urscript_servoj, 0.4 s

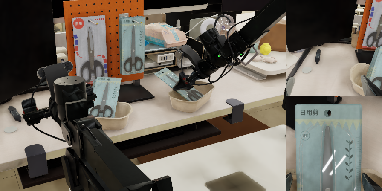R joints 18 87 40 6 -8 -8, 370 -159 61, 65 36 -67, 49 -87 -1, 88. L joints 2 2 1 -2 1 -5, 246 304 155, 100 -1 -7, 0 -100 9, 89. Camera -582 487 517, 81 -42 -40, -46 -89 0
servoj([0.3091, 1.5186, 0.6935, 0.1016, -0.1433, -0.1341]) # right
rq_move(3) # right
servoj([0.0289, 0.0278, 0.0235, -0.0359, 0.0186, -0.0897]) # left
rq_move(0) # left

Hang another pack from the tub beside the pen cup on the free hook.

servoj([0.3097, 1.5196, 0.6900, 0.1102, -0.1401, -0.1291]) # right
rq_move(60) # right
